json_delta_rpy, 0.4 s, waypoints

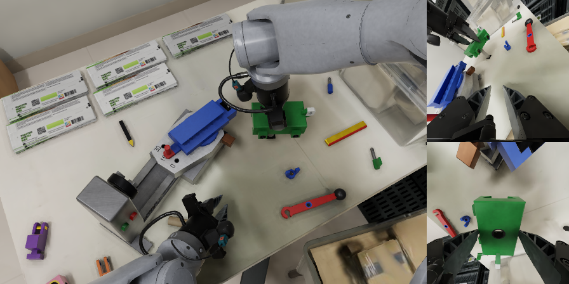R 433 -310 99, -11 -23 -97, 90 -43 0, 68. L 321 -101 59, 47 -70 -54, -80 -8 -60, 22. Camera 117 23 809, 41 -21 -89, -47 -89 0

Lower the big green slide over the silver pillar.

{"right": {"position": {"x": 2.9, "y": 0.0, "z": -13.6}, "rotation": {"roll": -0.1, "pitch": -0.2, "yaw": 0.1}, "grip": 0.34}, "left": {"position": {"x": -0.2, "y": -0.1, "z": 0.0}, "rotation": {"roll": 0.0, "pitch": 0.0, "yaw": -0.1}, "grip": 0.28}}
